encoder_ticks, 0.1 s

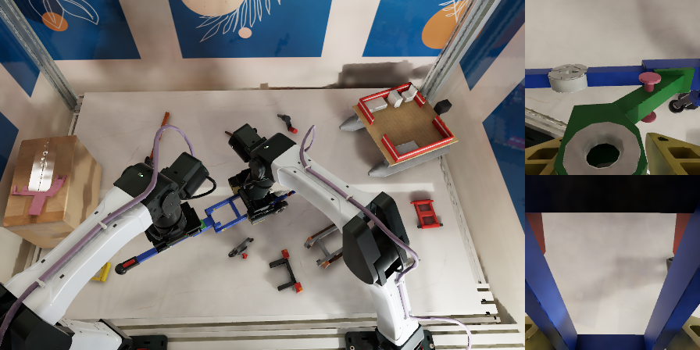R joints 39 124 108 -65 -16 102, 320 25 96, -6 32 -94, -87 -48 -11, 64. L joints -35 88 79 -81 -2 -62, 217 162 166, 3 3 -100, 48 -88 -2, 40. Camera -37 -10 905, 48 -1 -88, -2 -100 0
2497,3459,3276,1314,1862,3204,64,1655,3044,2950,1123,2020,1342,40

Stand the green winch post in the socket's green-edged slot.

2497,3467,3257,1316,1917,3204,23,1649,3038,3007,1081,2019,1336,39
